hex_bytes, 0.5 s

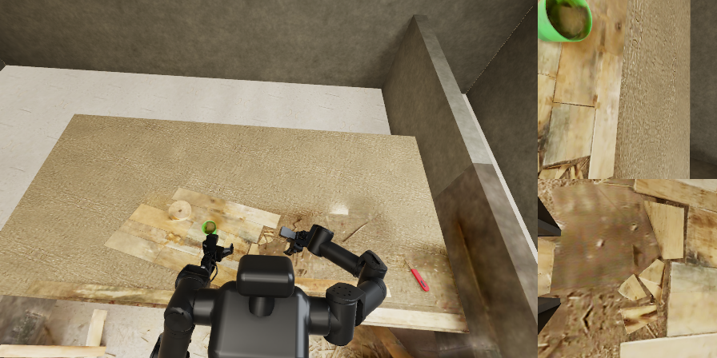R 124 1431 500, -43 90 10, 26 1 97, 58. L -208 1322 488, 18 59 79, 98 -1 -21, 107. Camera 1475, 2 84 54, 100 -2 0

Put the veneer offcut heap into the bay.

C3662DAC49F78003DF8D6800800800800800800000
